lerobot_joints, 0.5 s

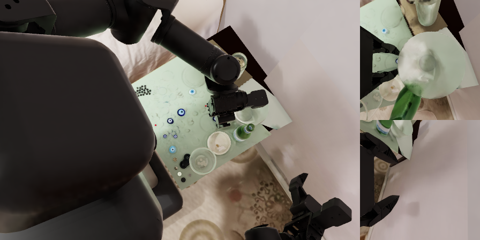R joints 9 -9 -17 -115 10 45 40, 469 -337 159, 78 22 -59, 27 -96 0, 94. L joints -53 14 -85 -69 123 46 64, 354 -2 28, 0 0 -100, -33 -94 0, 35. Camera 137 -102 986, 10 17 -98, 85 -52 0
{"right_j1.pos": 9.3, "right_j2.pos": -8.6, "right_j3.pos": -16.9, "right_j4.pos": -115.2, "right_j5.pos": 10.2, "right_j6.pos": 44.7, "right_j7.pos": 40.4, "right_grip.pos": 100, "left_j1.pos": -53.2, "left_j2.pos": 13.8, "left_j3.pos": -85.3, "left_j4.pos": -69.3, "left_j5.pos": 123.4, "left_j6.pos": 46.3, "left_j7.pos": 64.1, "left_grip.pos": 38}

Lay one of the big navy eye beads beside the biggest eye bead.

{"right_j1.pos": 9.3, "right_j2.pos": -8.6, "right_j3.pos": -16.9, "right_j4.pos": -115.2, "right_j5.pos": 10.2, "right_j6.pos": 44.7, "right_j7.pos": 40.4, "right_grip.pos": 100, "left_j1.pos": -52.6, "left_j2.pos": 13.1, "left_j3.pos": -86.2, "left_j4.pos": -67.3, "left_j5.pos": 121.4, "left_j6.pos": 46.1, "left_j7.pos": 61.8, "left_grip.pos": 38}
